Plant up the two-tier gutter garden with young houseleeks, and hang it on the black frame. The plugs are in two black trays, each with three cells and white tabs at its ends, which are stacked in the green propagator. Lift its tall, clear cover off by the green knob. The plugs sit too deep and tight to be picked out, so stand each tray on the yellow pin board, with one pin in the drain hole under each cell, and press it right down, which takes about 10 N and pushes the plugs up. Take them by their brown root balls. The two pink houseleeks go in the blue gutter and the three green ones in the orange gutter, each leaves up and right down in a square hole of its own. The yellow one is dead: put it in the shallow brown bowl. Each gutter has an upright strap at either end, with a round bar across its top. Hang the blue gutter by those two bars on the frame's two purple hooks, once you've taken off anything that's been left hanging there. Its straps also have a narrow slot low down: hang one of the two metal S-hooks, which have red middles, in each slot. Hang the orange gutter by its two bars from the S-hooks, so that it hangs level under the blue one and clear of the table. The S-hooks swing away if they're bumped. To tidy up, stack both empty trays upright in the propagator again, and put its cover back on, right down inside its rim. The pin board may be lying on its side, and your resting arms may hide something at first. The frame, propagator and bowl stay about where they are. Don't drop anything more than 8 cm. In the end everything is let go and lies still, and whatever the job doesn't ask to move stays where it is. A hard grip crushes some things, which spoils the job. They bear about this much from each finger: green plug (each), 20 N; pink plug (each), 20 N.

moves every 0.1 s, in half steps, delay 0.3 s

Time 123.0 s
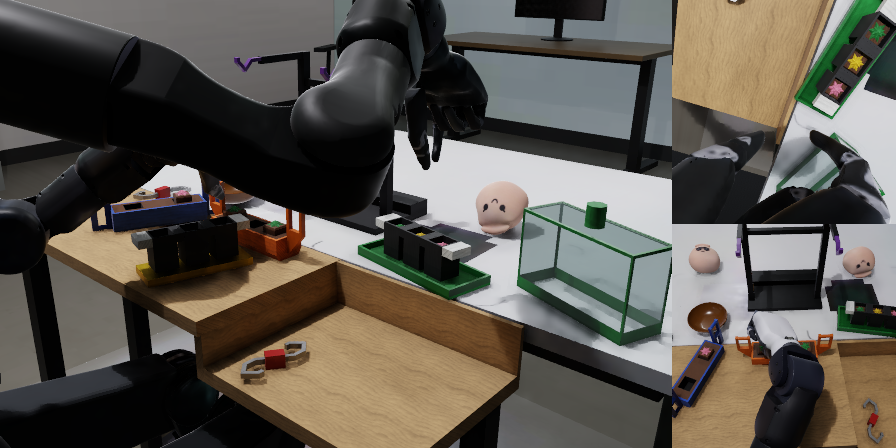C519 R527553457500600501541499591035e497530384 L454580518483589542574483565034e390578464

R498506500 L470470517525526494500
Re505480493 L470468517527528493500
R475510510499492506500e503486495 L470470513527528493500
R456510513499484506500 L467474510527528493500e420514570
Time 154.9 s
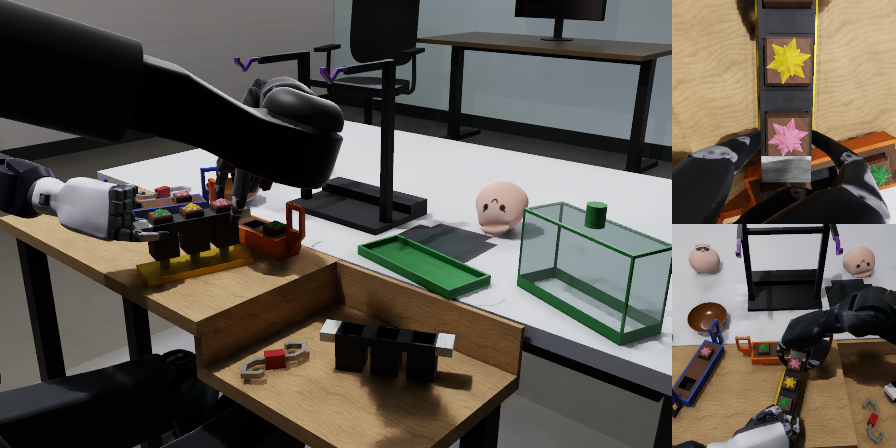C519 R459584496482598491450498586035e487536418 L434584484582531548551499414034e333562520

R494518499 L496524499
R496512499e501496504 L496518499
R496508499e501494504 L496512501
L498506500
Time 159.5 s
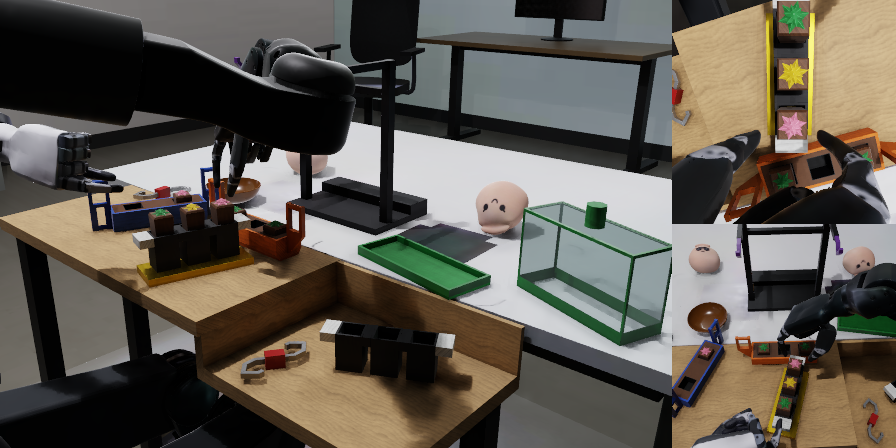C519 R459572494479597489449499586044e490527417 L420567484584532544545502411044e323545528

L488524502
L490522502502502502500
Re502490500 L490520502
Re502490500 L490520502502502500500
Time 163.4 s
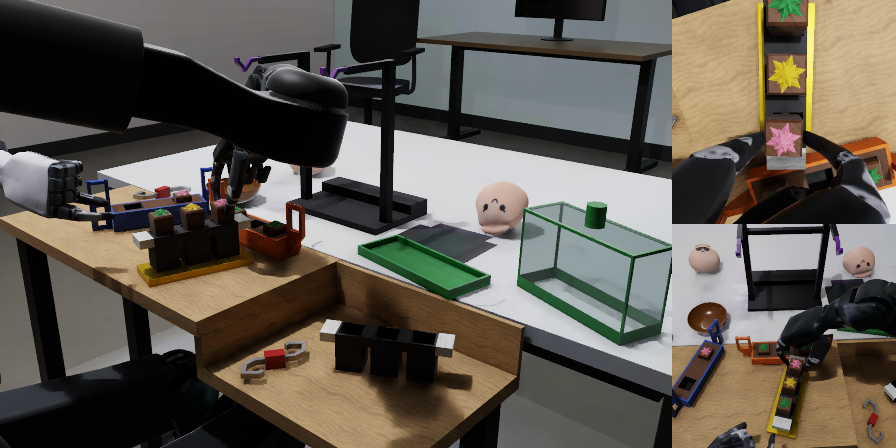C519 R457580495479597489449499586026e489531419 L416575484586530542543504410045e318547525

R484434527503502504500
R474430541
R459428559505502505500
R445424574505502507500
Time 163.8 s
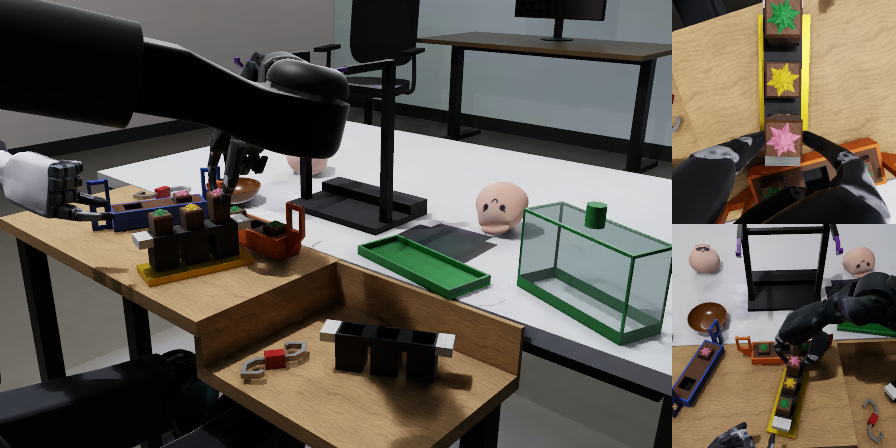C519 R456575495477597488449499586026e488528420 L416575484586530542543504410045e318547525

R441438571506502509500
R439450563505500507500
R446464552503500508500
R442476552502500510500
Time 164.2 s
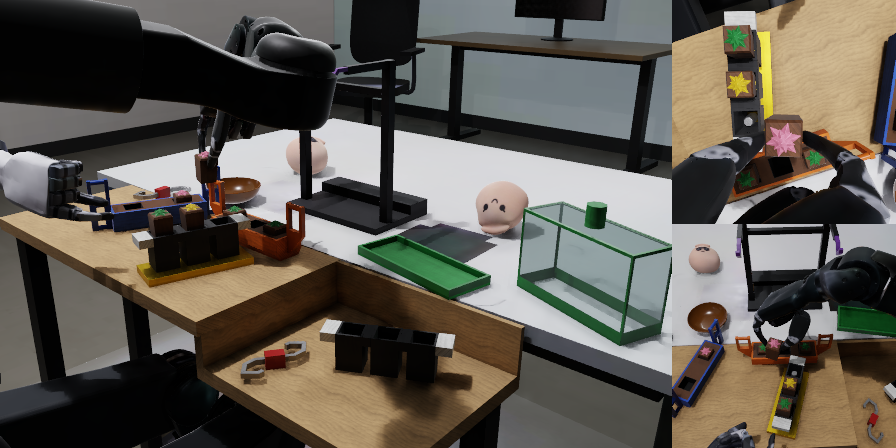C519 R450563506473596491453495588026e485523428 L416575484586530542543504410045e318547525

R436488553502502514500
R435496547502502514500
R434510541502502512500
R434520541500504512500
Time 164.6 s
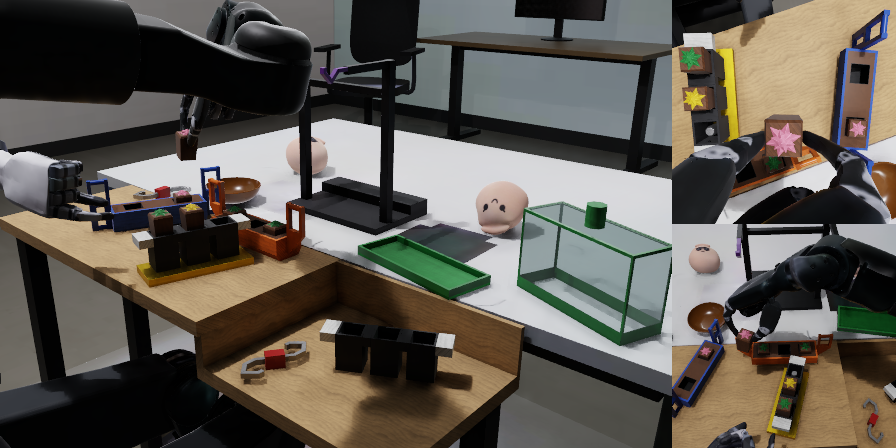C519 R441558516467594493455491589026e479521437 L416575484586530542543504410045e318547525

R436528539500502510500
R437538535501502508500
R438546531501502506500
R439550526
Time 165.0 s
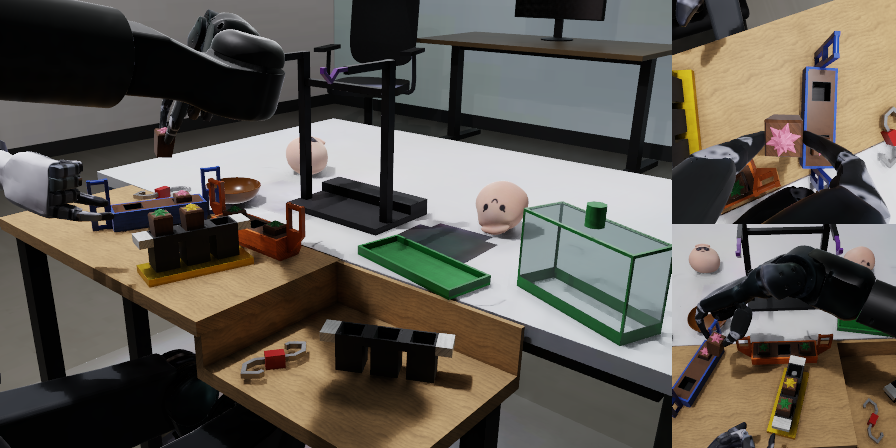C519 R430560525460592496458486590026e471525445 L416575484586530542543504410045e318547525

R441552526501500504500
R443548524
R450544518501500504500
R462530514
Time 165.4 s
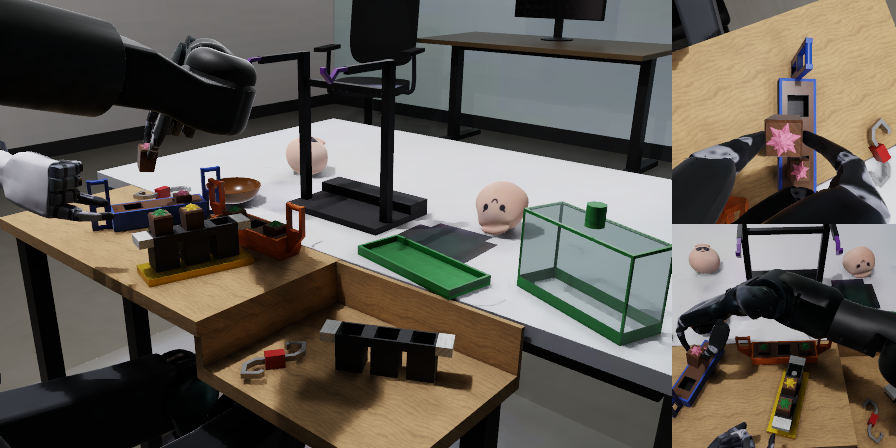C519 R421569531458591498461483591026e462530450 L416575484586530542543504410045e318547525

R473526509
R483524507
R487524504500502500500
R488520504
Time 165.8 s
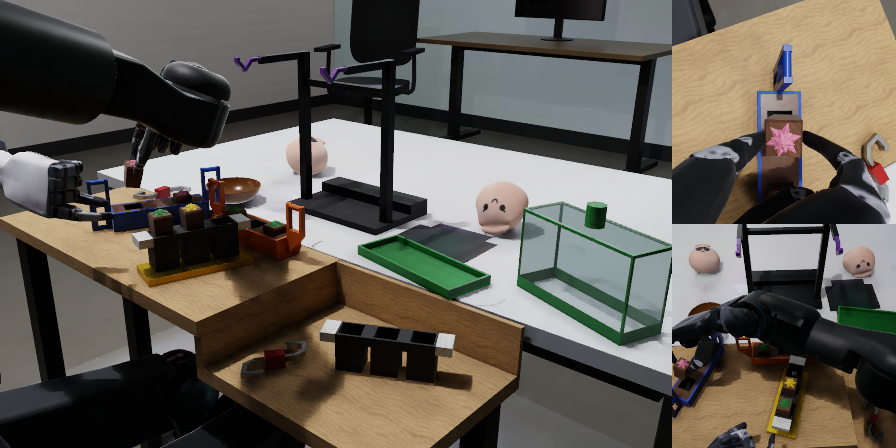C519 R414576535456590500462482591026e455534453 L416575484586530542543504410045e318547525

R490516504
R494510503
R500508500
R504510499
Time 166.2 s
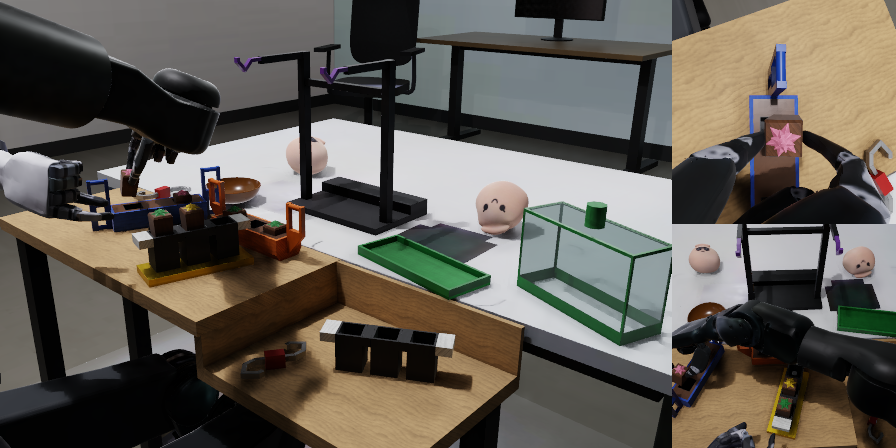C519 R412580536456590500463482591026e451536454 L416575484586530542543504410045e318547525

R508514497
R506510497
R504504499
hold
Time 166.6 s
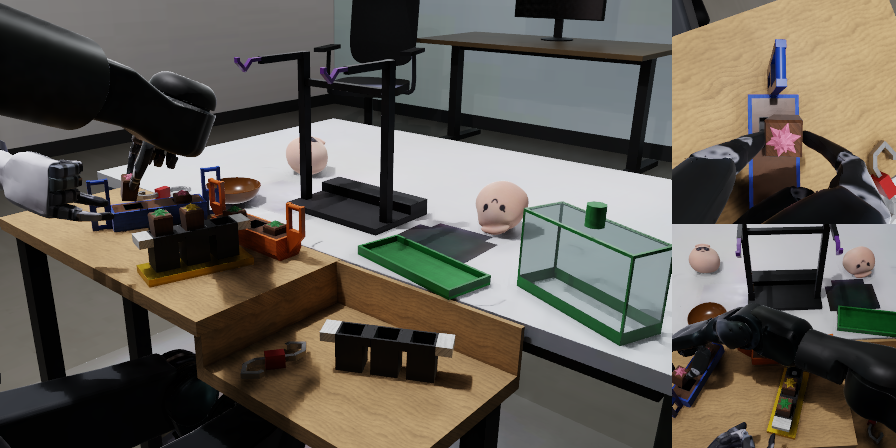C519 R412583536456590500463482591026e450537454 L416575484586530542543504410045e318547525

hold
hold
hold
R502500498502500502500
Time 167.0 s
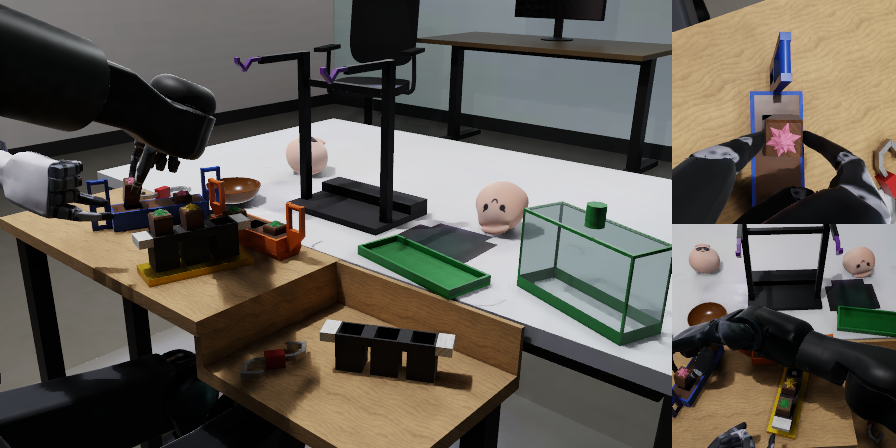C519 R413584536456590500463482591026e450537454 L416575484586530542543504410045e318547525

R502504498
R507510495
R511512494500500502500
R515510493
R517510493
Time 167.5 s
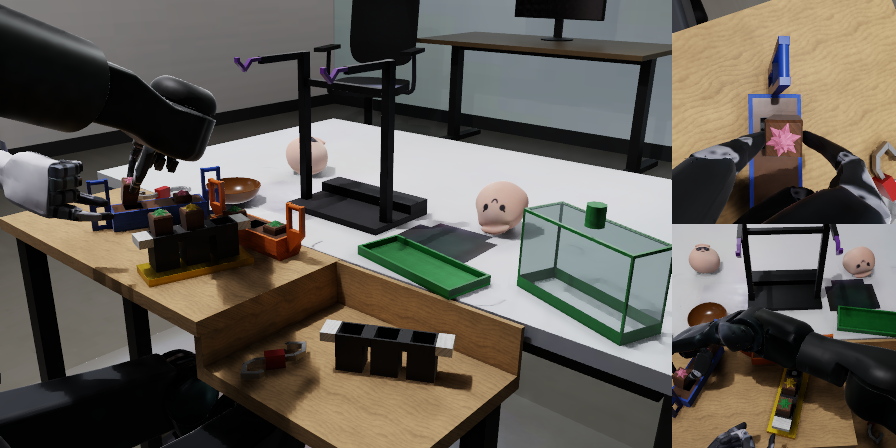C519 R412584536455590501463481591026e450538453 L416575484586530542543504410045e318547525

R517510493498500498500
R515510495
R510512498497500494500
R506514499496502490500
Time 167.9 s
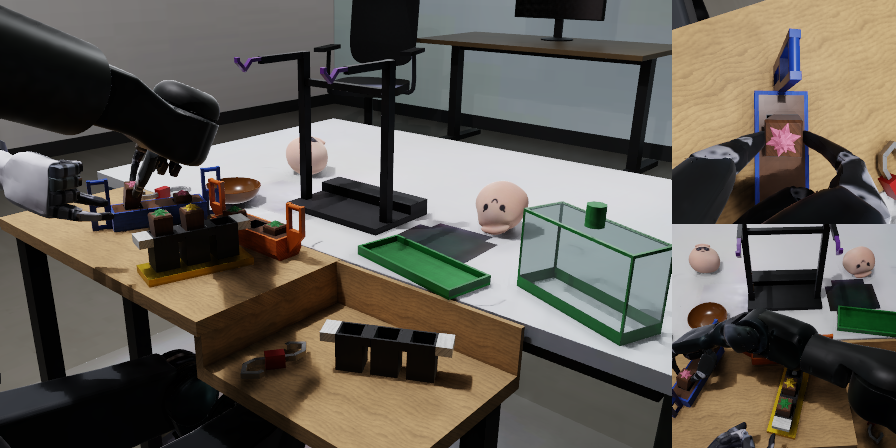C519 R413585535455589501462480590026e451539452 L416575484586530542543504410045e318547525

R500514500496502490500
R500516500496500488500
R502510500497500492500e495488507
R504504499e501488506
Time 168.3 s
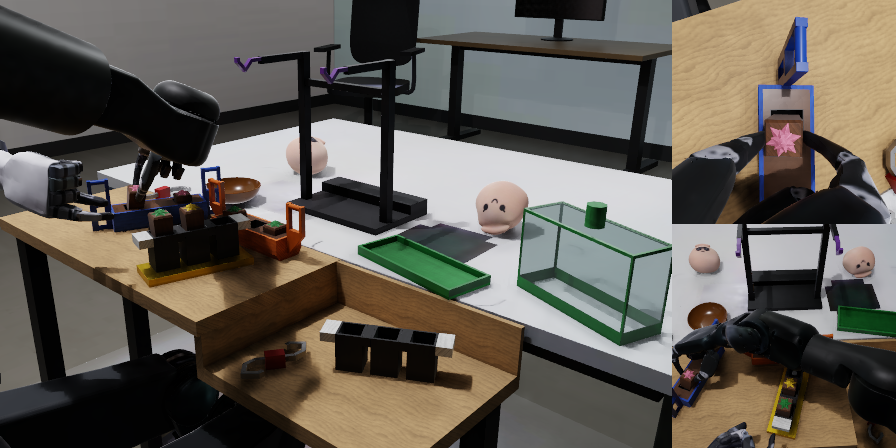C519 R414587534457590500462482591026e451539452 L416575484586530542543504410045e318547525

R507498503
R505496503
R504496501
hold
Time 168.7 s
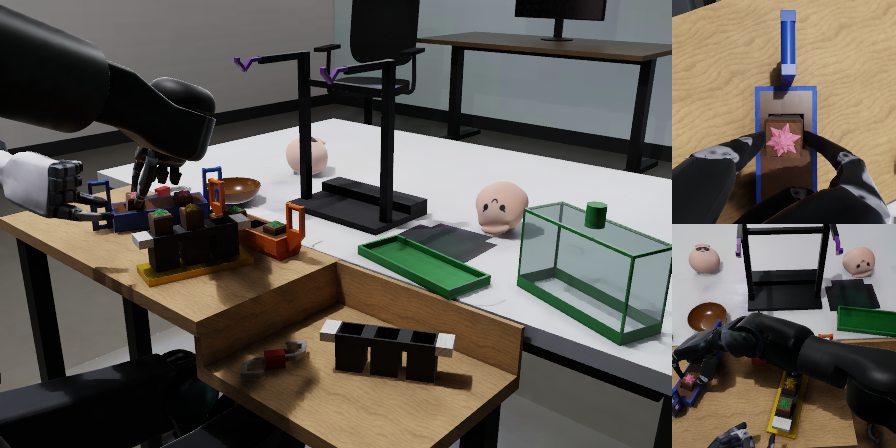C519 R414589534461592498461485591026e450538453 L416575484586530542543504410045e318547525

hold
hold
hold
hold
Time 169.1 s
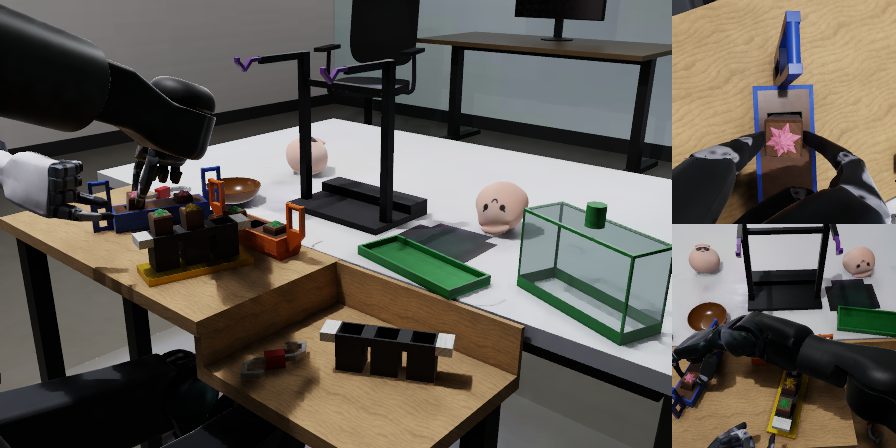C519 R414589534461592498461485591026e450538453 L416575484586530542543504410045e318547525

hold
R500502500500500500519
R500500500500500500519
R500500500500500500509
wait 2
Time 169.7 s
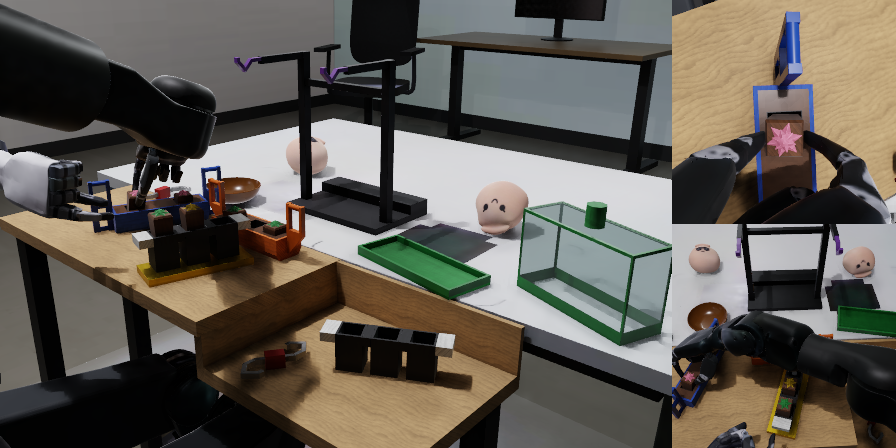C519 R414589534461592498461485591030e451537453 L416575484586530542543504410045e318547525

hold
R500486498
R501470496
R518456485
R532448474501502496500
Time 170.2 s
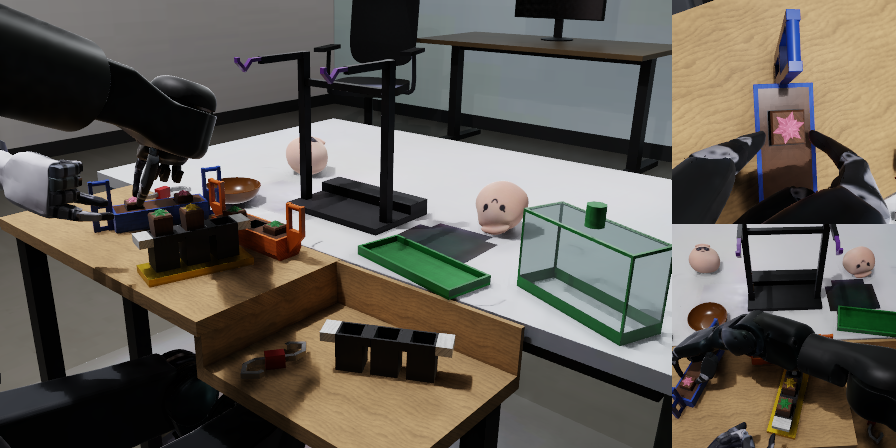C519 R415589534461592498461485591034e451537453 L416575484586530542543504410045e318547525

R553456463501504492500
R563464453500504490500
R563474455501504492500
R565478451503504491505 L509494503499500504500
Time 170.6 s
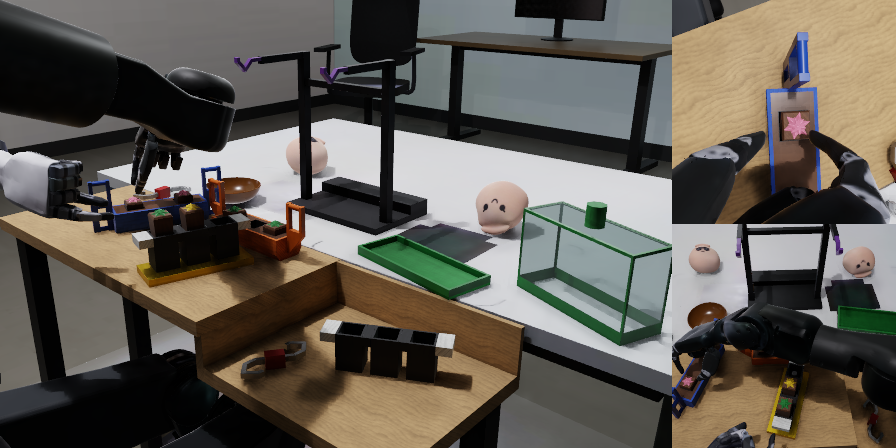C519 R416581530462593498461486591034e458534450 L416575484586530542543504410045e318547525

R564482447500504490505 L517486505495498509500
R568482444500504490500 L523478506495498509500
R551490465501504492500 L519476503
R551492463501504492500 L525476504497500507500
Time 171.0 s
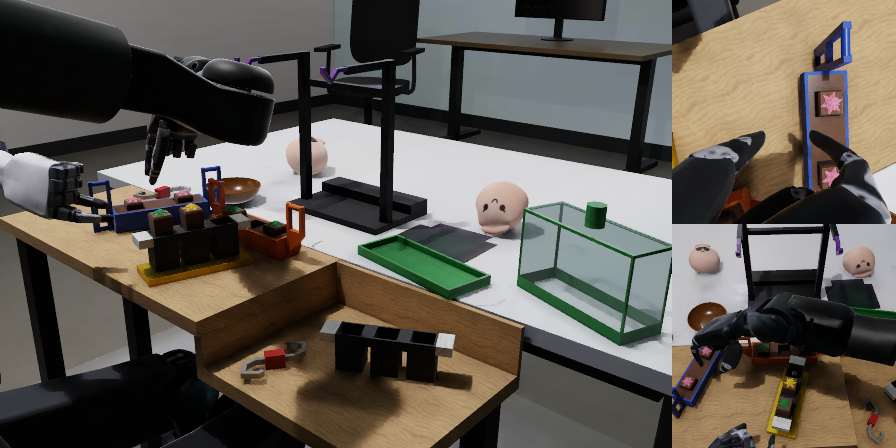C519 R425575522467595499462488591035e470531443 L416576484584534542543504410045e318547526

R553488455501504492500 L532476507490496514500
R562484445500504490500 L544464509492496512500
R551492463501506492500 L533470503
R549490464501506492500 L533474503497502507500e548470522
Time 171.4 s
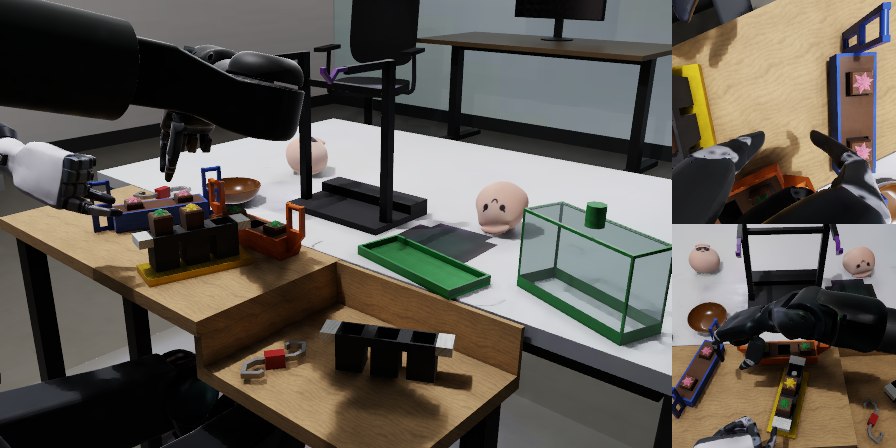C519 R433572514472596500462489592035e478528436 L419574486580543542545504411045e323545528

R551486453501504492500 L536482506490498516500e557462525
R560484443500504490500e537494439 L549474514492496513500
R549492464501504492500e525502455 L538474510
R546494462499504494505 L537484506497500507500
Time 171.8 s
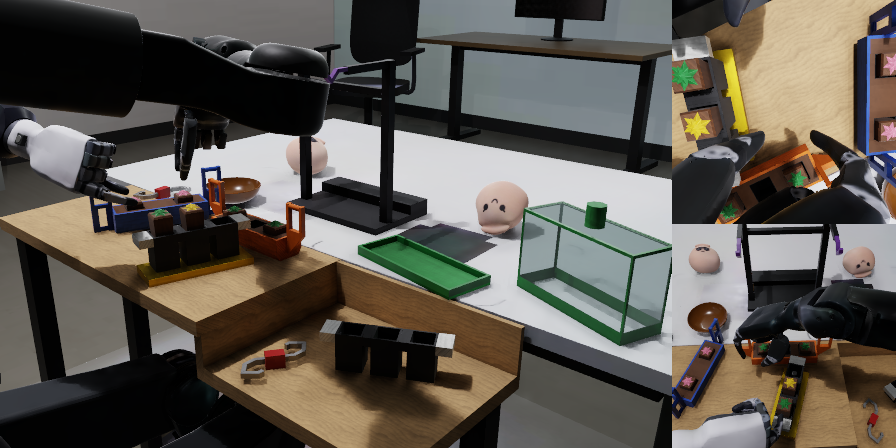C519 R441569506477597501463490592036e485526428 L424572487574553541547502412045e330541531

R549492451499504492505 L538496508490500516500e553462515
R559484442500504490500 L547494513491498518500e563454516
R546490460501504492500 L538482512497500507500
R548490462501506492500 L538484508498500502500
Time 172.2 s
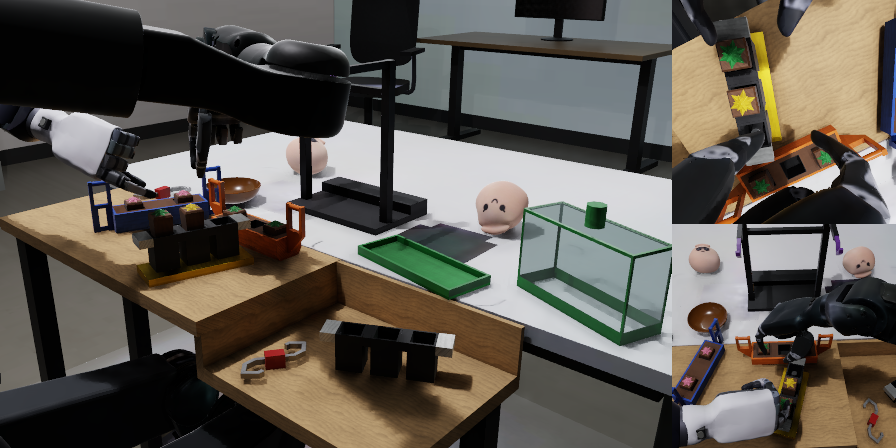C519 R449566498482598501464492593037e490524420 L430570489568562539549501413045e338537534

R551486453501504492500 L533502505493500509500
R560482443500504490500e521492434 L537510504492500513500e549474504
R544490462499504492500e513500453 L526504500495500507500e539470504
R542496459499504494500 L524494500500500500500
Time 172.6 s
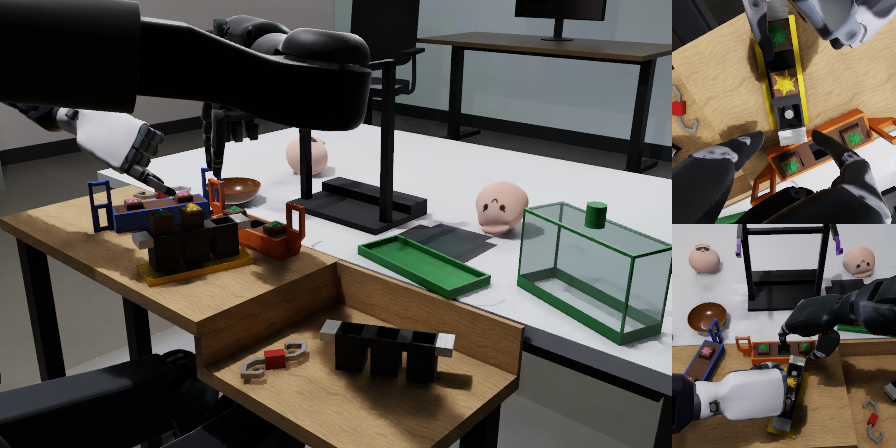C519 R457563490487599502465493593037e494520411 L436570491562569537551500414045e346531536

R546492450499502492500 L522496498498500500500
R559486442500504490500 L520508499497500505500
R544490460501506492500 L512506496
R544490458499504492505 L505500495e516482501
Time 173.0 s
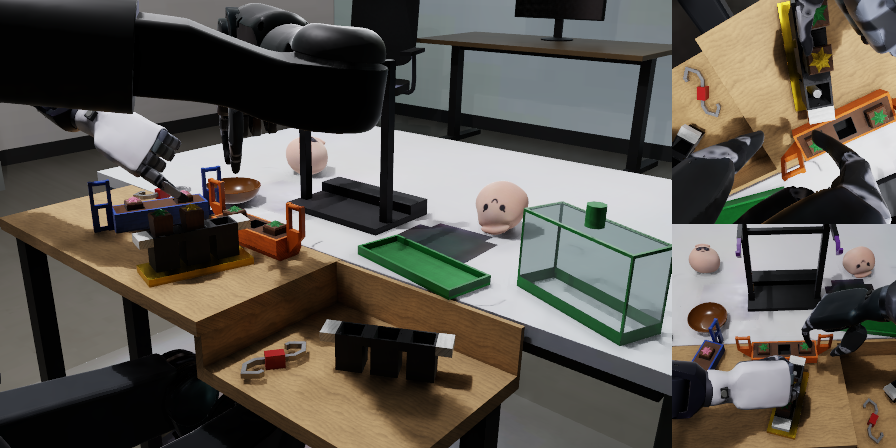C519 R464560482491600502466495594037e497519402 L440572492558574535551500414045e352528537

R547486452501502492505 L501498494e512480502
R559482442500504490500e504488428 L506492497
R542490459499506494500e502496449 L506490499
R539496457499506494500 L504494497
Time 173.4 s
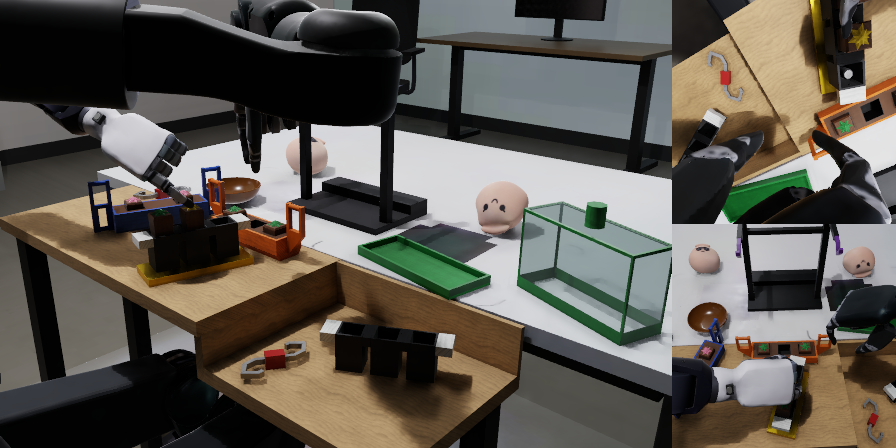C519 R472557474497600503467496594039e499515392 L441575492556576534551501414045e354528536

R539496455499502492500 L501498496
R543492454499504492500
R540490463499504494500 Le506486501
R526494473 Le506486501
